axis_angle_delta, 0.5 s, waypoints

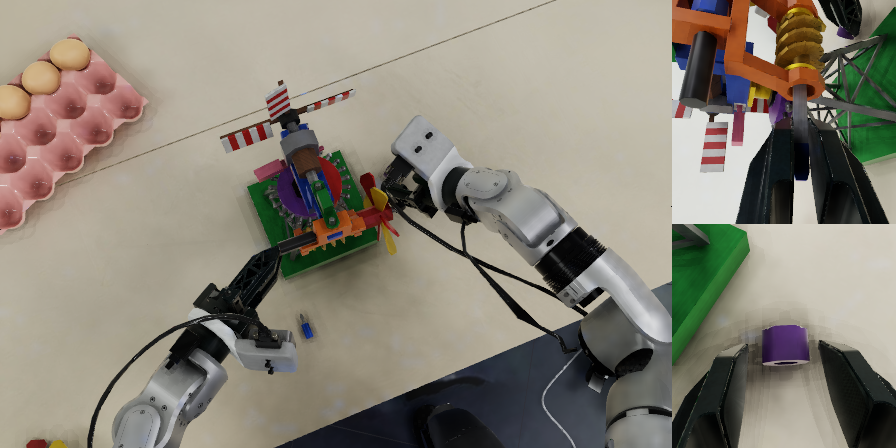R 399 -121 17, 59 39 -71, 55 -84 0, 39. L 324 58 114, 58 -80 -17, -25 2 -97, 8. Camera 141 53 829, 26 -9 -96, -33 -94 0

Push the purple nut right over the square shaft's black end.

right position: 0.2 0.1 -0.4; rotation: 0.16 0.18 0.97 1.0; gripper: 3.4
left position: 0.0 0.0 0.0; rotation: 0.98 0.15 -0.14 0.1; gripper: 0.0
